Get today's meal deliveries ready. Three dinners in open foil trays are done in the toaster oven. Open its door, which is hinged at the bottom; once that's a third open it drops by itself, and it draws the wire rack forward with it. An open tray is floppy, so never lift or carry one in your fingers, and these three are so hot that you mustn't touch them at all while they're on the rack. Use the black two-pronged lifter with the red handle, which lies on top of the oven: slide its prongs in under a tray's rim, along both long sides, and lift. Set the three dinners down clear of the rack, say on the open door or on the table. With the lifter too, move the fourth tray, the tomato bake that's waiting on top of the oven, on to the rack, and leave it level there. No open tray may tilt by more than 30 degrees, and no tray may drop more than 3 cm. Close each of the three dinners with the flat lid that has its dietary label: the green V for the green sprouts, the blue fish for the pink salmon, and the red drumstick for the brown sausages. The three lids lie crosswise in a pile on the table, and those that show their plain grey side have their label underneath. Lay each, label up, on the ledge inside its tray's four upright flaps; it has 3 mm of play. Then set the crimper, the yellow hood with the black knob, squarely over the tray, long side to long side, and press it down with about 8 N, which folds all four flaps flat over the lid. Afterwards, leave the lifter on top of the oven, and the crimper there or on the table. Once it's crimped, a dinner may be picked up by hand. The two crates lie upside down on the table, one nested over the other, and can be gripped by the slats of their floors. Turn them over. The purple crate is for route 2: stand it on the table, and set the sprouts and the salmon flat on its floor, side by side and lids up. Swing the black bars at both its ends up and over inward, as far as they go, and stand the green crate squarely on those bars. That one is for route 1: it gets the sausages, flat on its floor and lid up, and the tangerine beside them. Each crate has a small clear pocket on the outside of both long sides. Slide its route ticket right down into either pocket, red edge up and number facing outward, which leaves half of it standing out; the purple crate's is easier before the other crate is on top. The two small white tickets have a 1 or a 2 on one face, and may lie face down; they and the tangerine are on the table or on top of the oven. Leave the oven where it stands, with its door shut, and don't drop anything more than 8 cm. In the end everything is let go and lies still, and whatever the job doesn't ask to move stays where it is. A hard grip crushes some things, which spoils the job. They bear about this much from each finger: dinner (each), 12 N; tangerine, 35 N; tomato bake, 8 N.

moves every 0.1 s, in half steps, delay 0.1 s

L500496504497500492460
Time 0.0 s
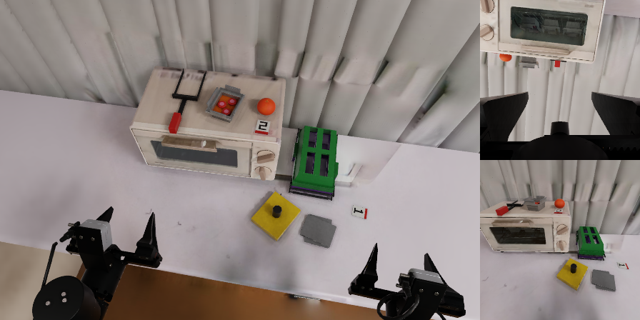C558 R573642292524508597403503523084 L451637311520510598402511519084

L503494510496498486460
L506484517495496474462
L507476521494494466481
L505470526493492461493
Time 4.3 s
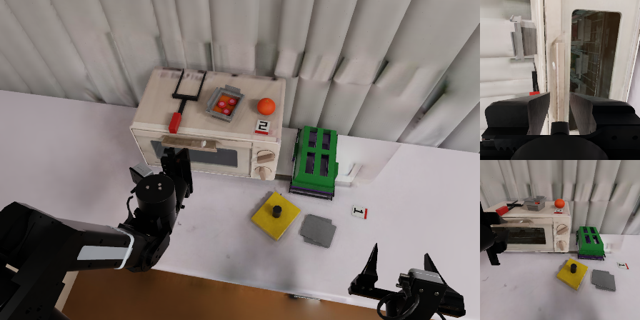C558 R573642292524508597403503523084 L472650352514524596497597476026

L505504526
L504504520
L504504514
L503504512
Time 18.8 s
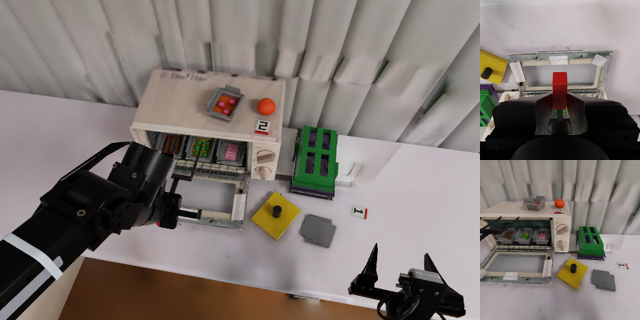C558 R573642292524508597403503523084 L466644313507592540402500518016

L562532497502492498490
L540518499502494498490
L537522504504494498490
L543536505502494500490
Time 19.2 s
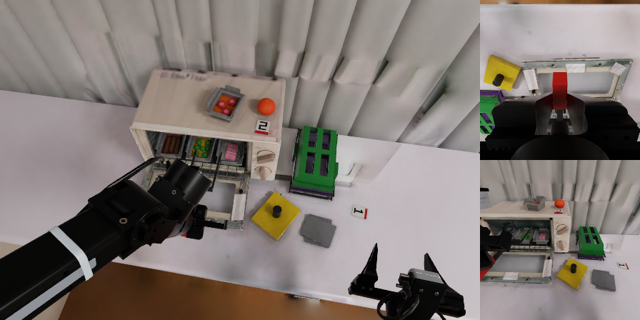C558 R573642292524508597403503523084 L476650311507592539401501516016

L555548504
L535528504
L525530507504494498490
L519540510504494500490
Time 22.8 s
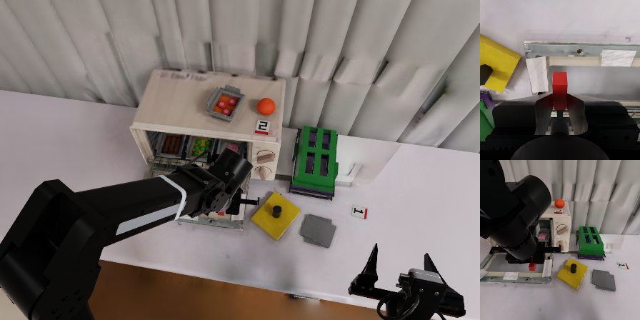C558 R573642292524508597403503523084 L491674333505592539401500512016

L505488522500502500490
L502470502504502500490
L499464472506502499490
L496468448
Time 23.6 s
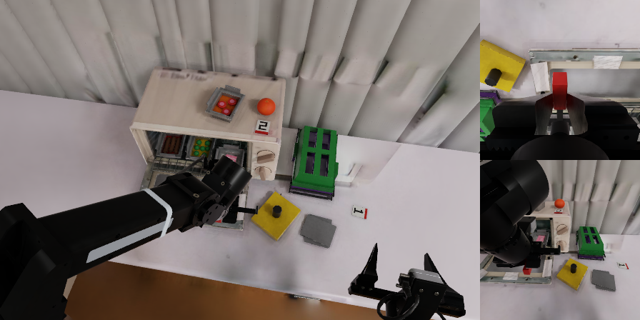C558 R573642292524508597403503523084 L489668324505591540401500513016

L490502435
L493502440
L489516455504504498490
L482526466506506499490
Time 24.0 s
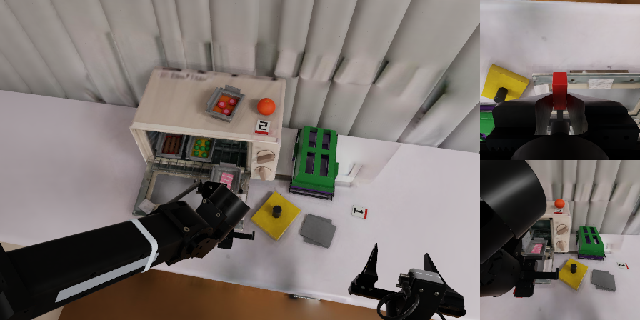C558 R573642292524508597403503523084 L487669312505591540401500514016

L483528472504508500490
L492518481504508498490
L499508492504506498490
L503510496504506498490
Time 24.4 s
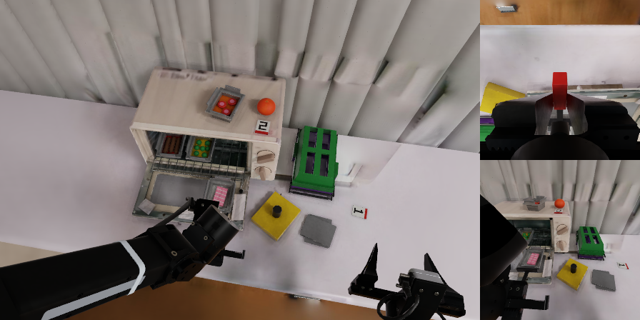C558 R573642292524508597403503523084 L483675306506591541401499517016

L503514496504506498490
L502514496
L502512498
L504512500
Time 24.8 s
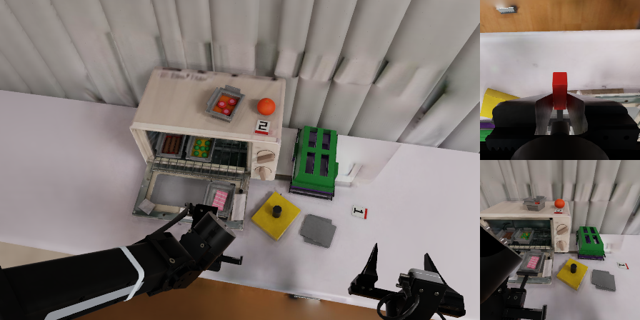C558 R573642292524508597403503523084 L482677304507591542402499519016

L502512498502504498490
L502512498
L504506500
L506502503
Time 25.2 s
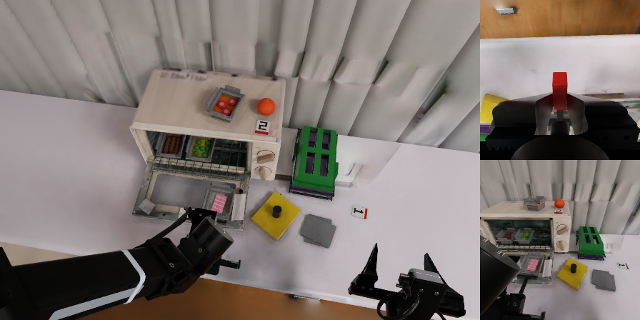C558 R573642292524508597403503523084 L481680304508590542402499519016

L506498503
L504498502
L504498502
L504498502
L504498502
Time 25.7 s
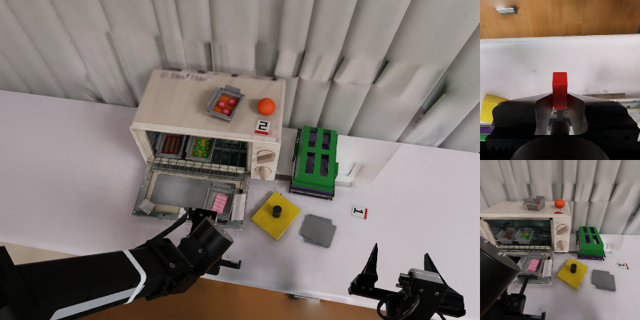C558 R573642292524508597403503523084 L482680304508590542402500520016

hold
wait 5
L498506504
L497512506
L497518504
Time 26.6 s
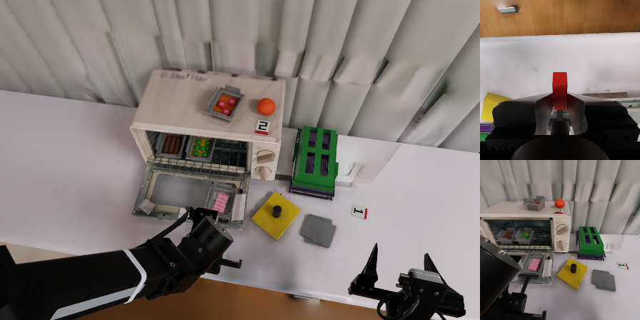C558 R573642292524508597403503523084 L482680304509590543402500520016

L498522500498502500490
L500518500496502500490
L502514500492500503490
L496510484492498503490
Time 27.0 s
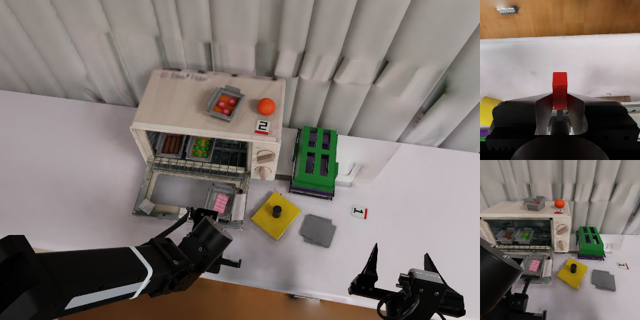C558 R573642292524508597403503523084 L482683305509590542402500521016

L486508469494496503490
L482506452
L480506448
L479506446
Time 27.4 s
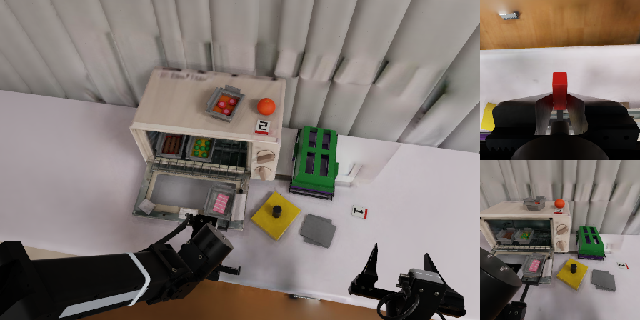C558 R573642292524508597403503523084 L481684300509591540402501521016

L480504448
L482504450
L480504454498496504490
L481504458498496504490
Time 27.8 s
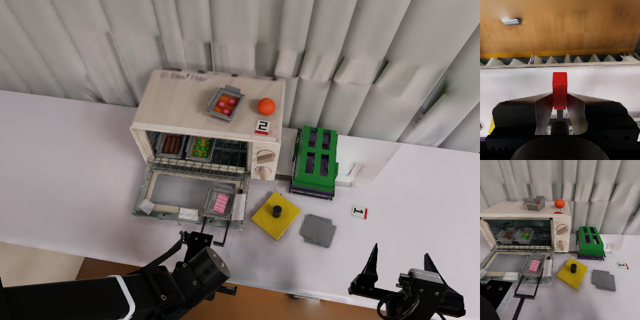C558 R573642292524508597403503523084 L480684291509591540402501521016

L481504460498496504490
L481504462
L482504464
L484504466
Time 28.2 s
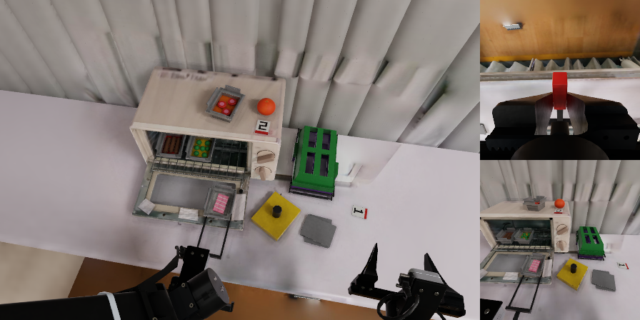C558 R573642292524508597403503523084 L478684284510591540402501521016

L486502467498498504490
L481482478
L478464486
L474440499
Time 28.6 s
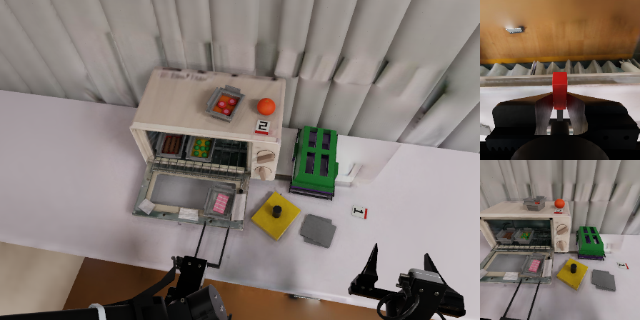C558 R573642292524508597403503523084 L478681279511591540402502521016

L467426508499498506490
L464448535499498508490
L464478553495500509490
L471492562495502507490
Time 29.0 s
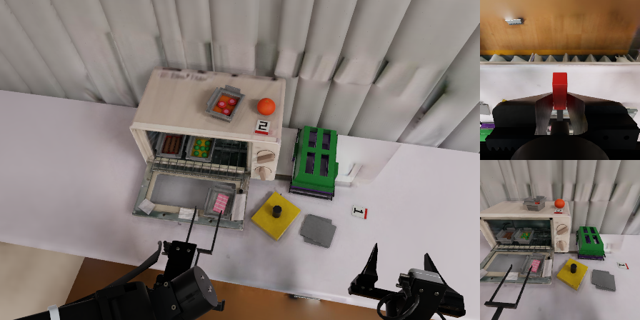C558 R573642292524508597403503523084 L474669284509591541402502518016

L482492567
L486494570498504502490
L488496570
L488506566498502500490
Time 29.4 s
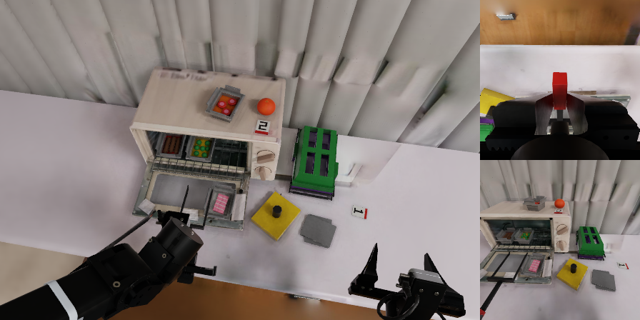C558 R573642292524508597403503523084 L470668298507592539401500516016

L491512558
L493514545
L496512537498502500490
L497510527
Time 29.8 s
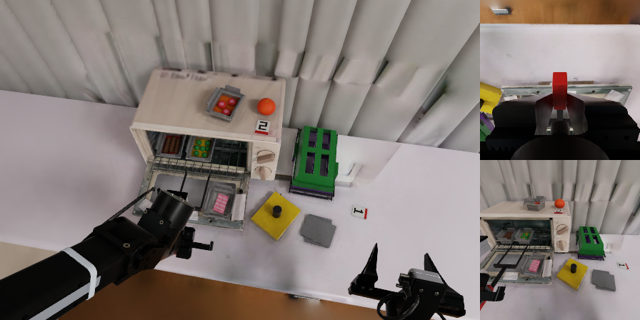C558 R573642292524508597403503523084 L468670309506592539401500516016

L496510521
L498512516
L497512512
L499510510
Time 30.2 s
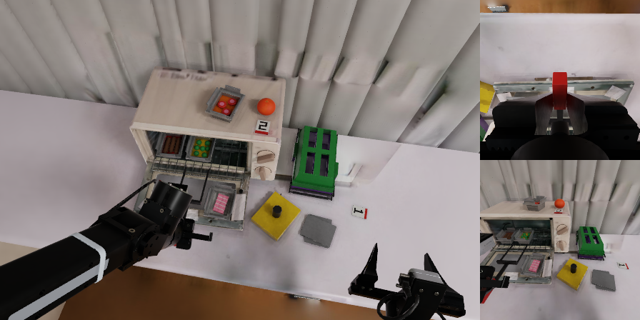C558 R573642292524508597403503523084 L467671313506592538401500516016

L499510510
L499510510
L499510510
L500506504
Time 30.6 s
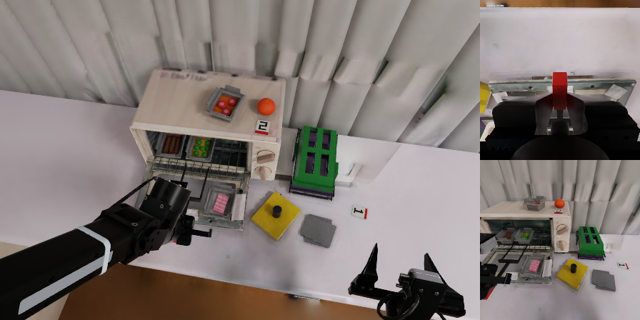C558 R573642292524508597403503523084 L466673316506592539401500516016

L500504500
L500502498
L500502496
L502504496
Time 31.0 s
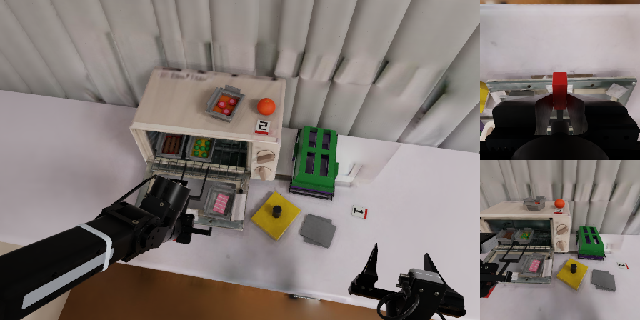C558 R573642292524508597403503523084 L466673316506592539401500516016

L502504496
L500504496
L500502496
hold
hold
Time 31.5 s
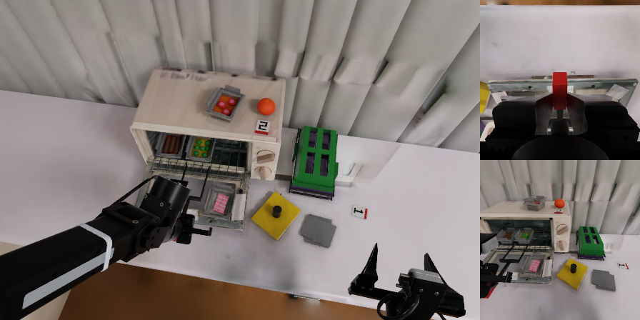C558 R573642292524508597403503523084 L466673316507592538401500517016

hold
L504500516
L508498531
L510498547
L510500553498502500490
L509502557
